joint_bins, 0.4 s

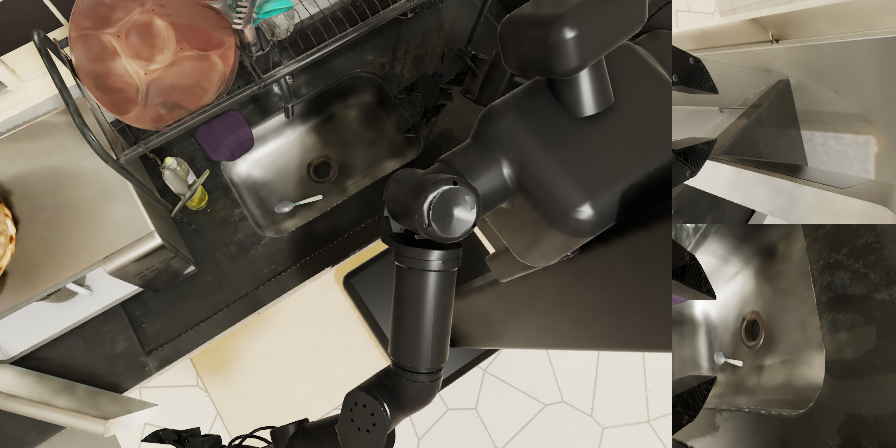R joints 0 -25 35 -117 -157 -43 -54, 311 -1 79, 13 63 -76, -98 20 0, 68. L joints 55 32 39 -55 79 -22 -18, -72 870 166, 49 79 -38, 85 -53 0, 41. Camera -89 431 1216, 21 -13 -97, -52 -85 0

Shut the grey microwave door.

128 128 128 128 128 128 128 169 99 157 123 174 129 141 109 104
